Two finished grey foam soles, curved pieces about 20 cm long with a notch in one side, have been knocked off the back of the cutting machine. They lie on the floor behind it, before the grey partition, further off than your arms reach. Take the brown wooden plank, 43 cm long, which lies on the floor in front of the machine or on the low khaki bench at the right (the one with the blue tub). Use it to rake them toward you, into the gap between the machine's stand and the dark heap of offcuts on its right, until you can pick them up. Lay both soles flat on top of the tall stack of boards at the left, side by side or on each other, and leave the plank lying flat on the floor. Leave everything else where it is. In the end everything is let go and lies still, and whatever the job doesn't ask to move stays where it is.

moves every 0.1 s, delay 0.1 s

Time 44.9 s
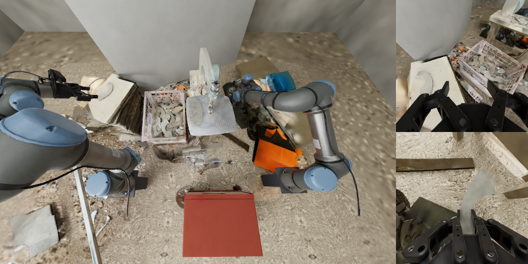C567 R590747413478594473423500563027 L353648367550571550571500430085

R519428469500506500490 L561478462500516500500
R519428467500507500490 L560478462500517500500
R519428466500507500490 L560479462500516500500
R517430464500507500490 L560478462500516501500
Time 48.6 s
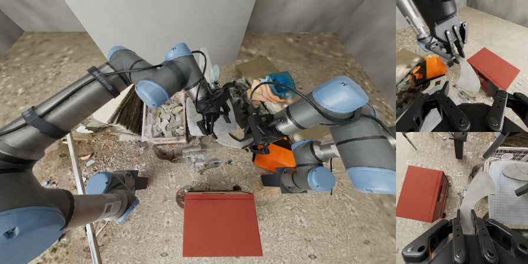C567 R548623281466594494482500598027 L529617290553571454435500424085

L515519485499496502500
L514517486499496502500
L512516488500497502500
L507510493
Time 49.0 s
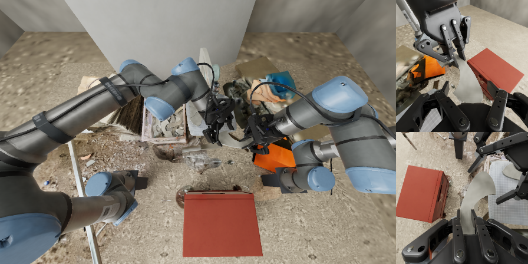C567 R548623281466594494482500598026 L534623285554572456439498421085

L503505497
hold
hold
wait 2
L500502500499500500460
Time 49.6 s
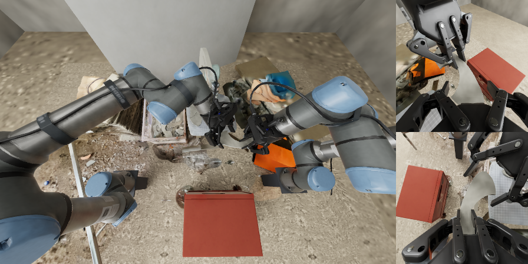C567 R548624281466594494482500598026 L535624284553572456439497421084

L500501500500500500460
L500500500500500500460
L500500501500500500460
L500499500500500500460
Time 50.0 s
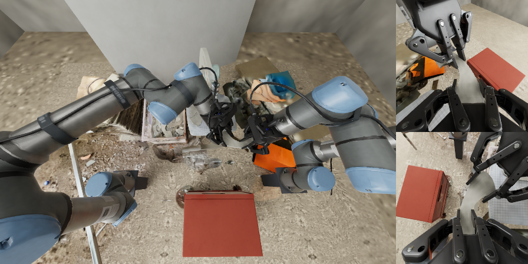C567 R548624281466594494482500598026 L535625284553573456439497421049

L500499500500500499460
L500499500500500500460
L500499500500500500460
hold
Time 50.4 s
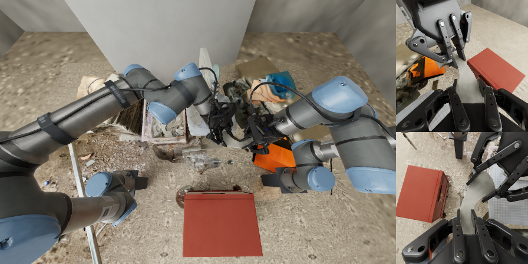C567 R548624281466594494482500598026 L535624284553572456439497421049

hold
hold
R500500499500500500528
R500499499500500500528
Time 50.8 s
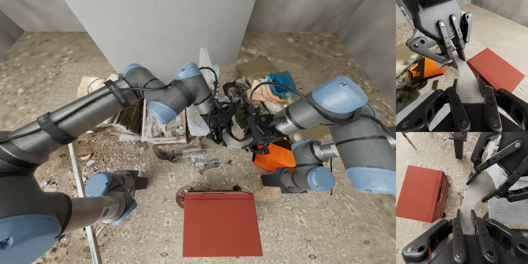C567 R548624281466594494482500598026 L535624284553572456439497421049

R500499500500500500528
R500498500500500500520
R509490501500500500509 L490499500500498500490
R517482501 L480498500500497500490
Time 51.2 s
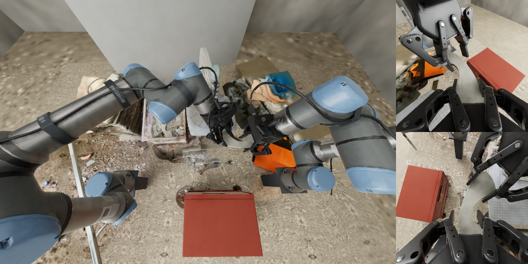C567 R549623281467594494482500598054 L534624284553572456439497421049

R534470504 L462494501500495499490
R544465507 L452493501500494499490
R557468514 L440491501500492500490
R561477519 L435490501500492500490
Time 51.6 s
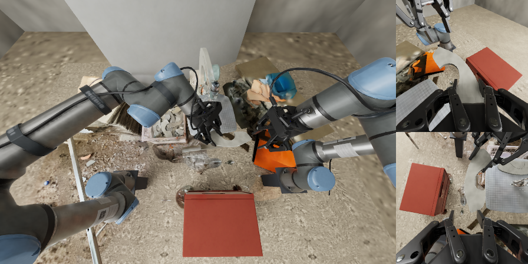C567 R564612283467594494482500598054 L518622284557572460445497416049

R565483523 L431490502500491500490
R566485523 L432490502501491500490
R563486522 L432493505501491500490
R560486521 L432495507501491500490
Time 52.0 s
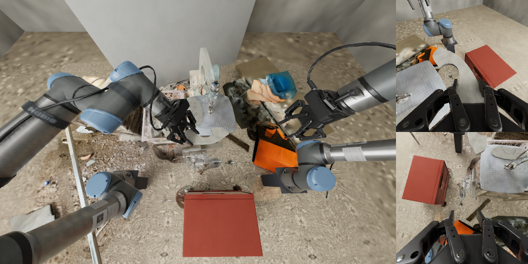C567 R588606291467594494482500598054 L492619285561572468455498411049

R546489517 L432500512500490499490
R535491513 L433502514500490500490
R517495506 L434507520500490500490
R508498502 L435509523500490500490
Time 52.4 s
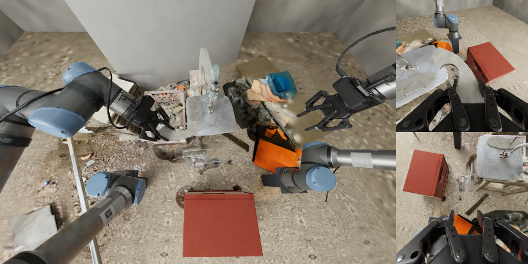C567 R603603296467594494482500598054 L467619291565572475466498406049

L438514528500489499490
L440516530500489500490
L443520533500489500490
L445522535500489500490
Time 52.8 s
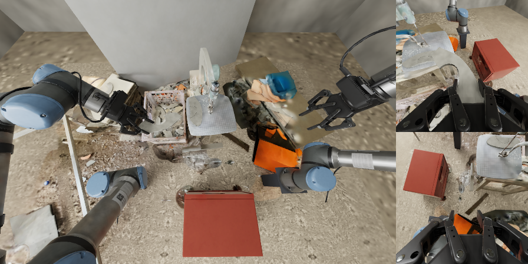C567 R603603296466594494482500598054 L445625302568572485480498402049

L447525537500489500490
L448526538500489500490
L448526539500489500490
L448525539500489499490
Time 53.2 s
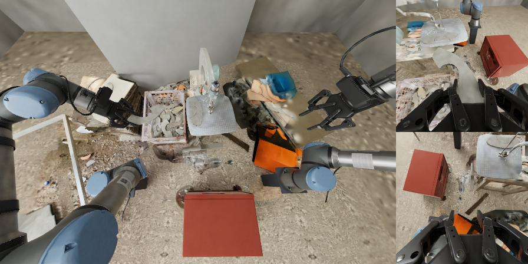C567 R603603296466594494482500598054 L424635318569572496496499400049

L447525539500490500490
L447526538501490500490
L448526538500489500490
L448526538500489499490
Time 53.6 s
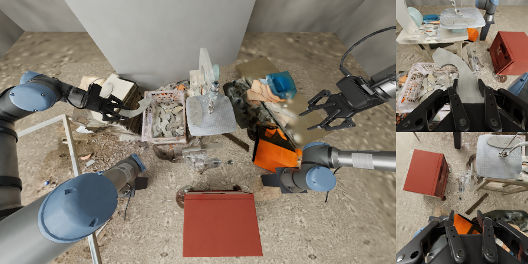C567 R603603296466594494482500598054 L407643331569572505507500400049

L448525539500489499490
L448525539500489500490
L448525539500489500490
L447525539500489500490
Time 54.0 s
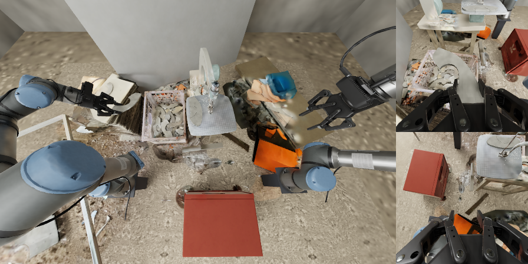C567 R603603296466594494482500598054 L388653345568572514521499402049

L447525539501489499490
L447525539501489499490
L448525539500489499490
L447525539500489500490
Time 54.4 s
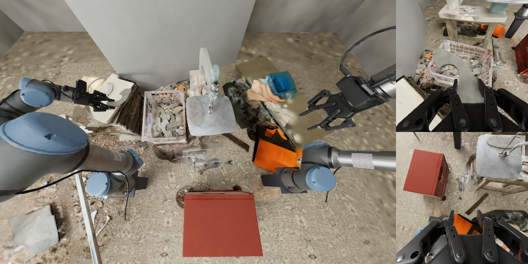C567 R603603296466594494482500598054 L369662360566571524535500406049

L447525539500489500490
L447526538500489500490
L448528538500489499490
L449530537500490500490
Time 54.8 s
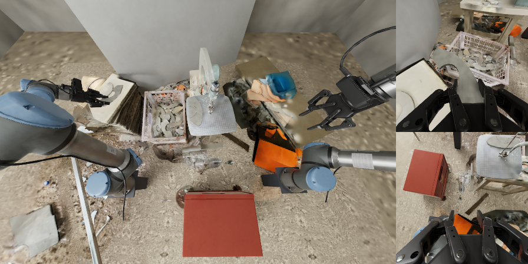C567 R603603296466594494482500598054 L350672374562571533547500412049

L457540532500493500490
L464548526500496500490
L476549517
L482544512
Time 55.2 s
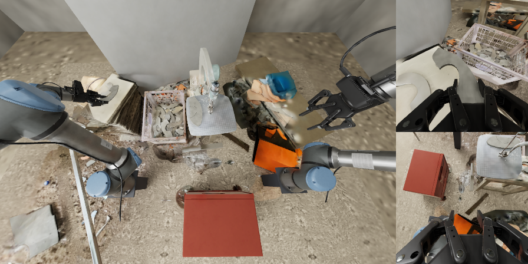C567 R603603296466594494482500598054 L336688385560571537553500415049

L492534505
L496528502
L499515500
L499507500
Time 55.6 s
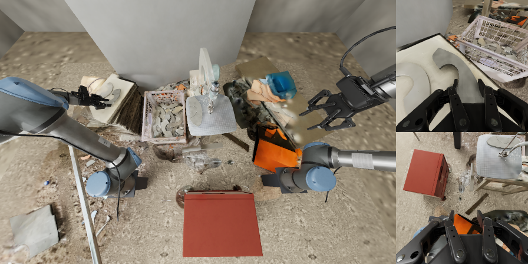C567 R603603296466594494482500598054 L334698386560571537553500415049

hold
hold
hold
L500500500500500500524
L500500500500500500524
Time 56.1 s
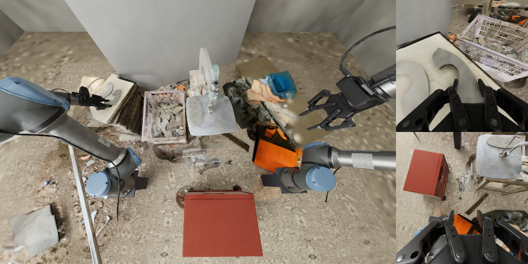C567 R603603296466594494482500598054 L334699386560571537553500415049

L499499500500500500524
L499499499500500500517
L499490495500500500505
L501481490
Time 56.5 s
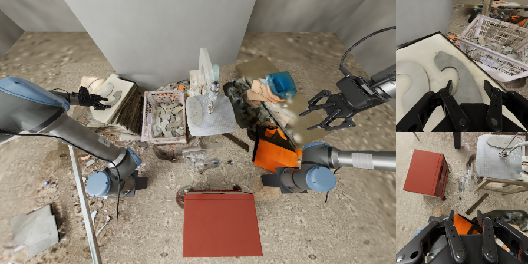C567 R603603296466594494482500598054 L334698386560571537553500415073

L504465483
L506456479
L510447475
L514445474
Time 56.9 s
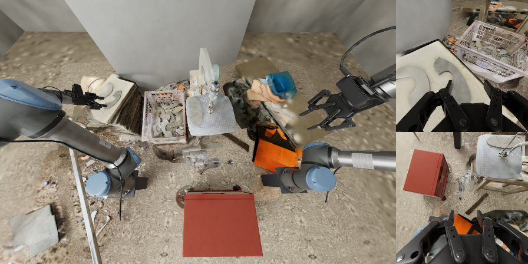C567 R603603296466594494482500598054 L335683379560571537553500415073

L516447475
L514450478
L511462483
L508470487
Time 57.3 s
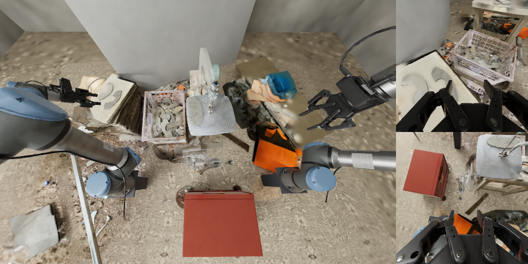C567 R603603296466594494482500598054 L341665371560571537553500415073

L504485493
L501493497
hold
hold
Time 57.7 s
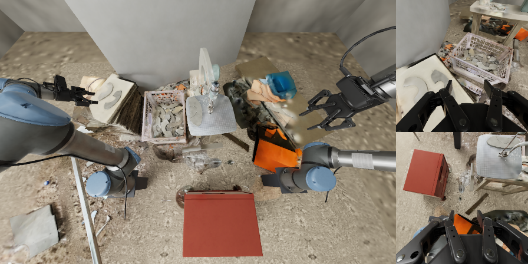C567 R603603296466594494482500598054 L342661369560571537553500415073

hold
hold
hold
hold
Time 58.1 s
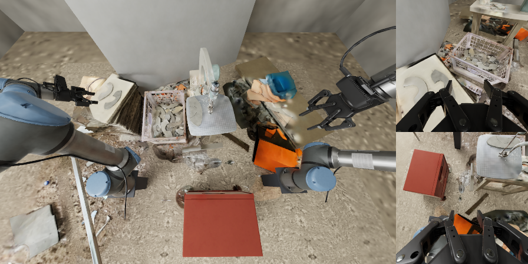C567 R603603296466594494482500598054 L342661369560571537553500415073

hold
hold
hold
hold
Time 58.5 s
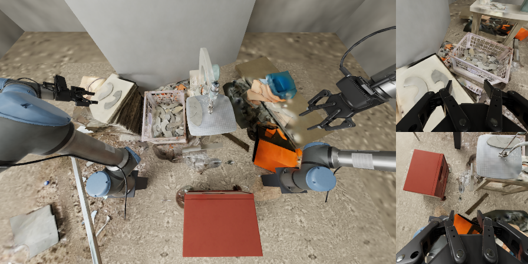C567 R603603296466594494482500598054 L342661369560571537553500415073

hold
hold
hold
hold
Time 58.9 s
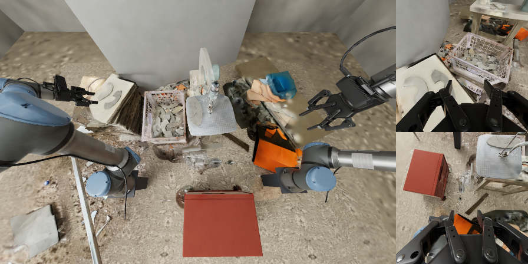C567 R603603296466594494482500598054 L342661369560571537553500415073

done
